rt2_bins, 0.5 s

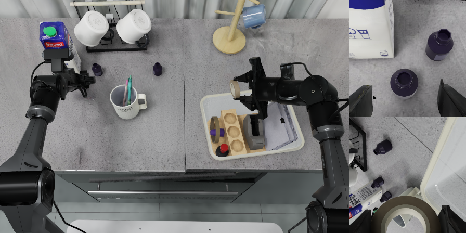R 400 -164 201, 45 62 -65, -67 -25 -70, 51. L 494 328 97, 64 6 -77, 9 -100 0, 51. Camera -3 8 849, 44 0 -90, 1 -100 1

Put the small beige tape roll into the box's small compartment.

0 98 136 122 139 179 86 136 128 128 128 128 128 128 127
